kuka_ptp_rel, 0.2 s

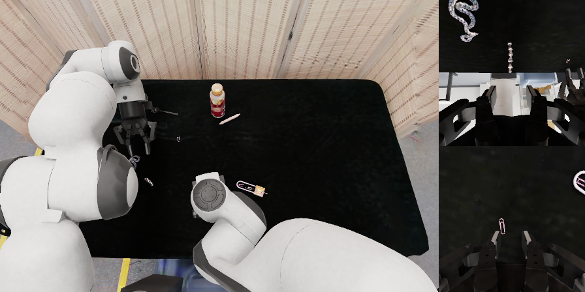R joints 7 12 32 -148 -19 157 -7, 328 47 49, 1 -1 -100, 31 -95 1, 30. L joints 1 50 12 -73 -10 63 -42, 488 313 138, -83 -21 -52, 22 -97 4, 42. Camera 237 12 857, 38 5 -92, 11 -99 -2

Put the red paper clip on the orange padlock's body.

R: PTP_REL {A1 0.26, A2 1.32, A3 -0.21, A4 0.49, A5 -3.07, A6 0.35, A7 -0.69}
R: GRIP(29.7)
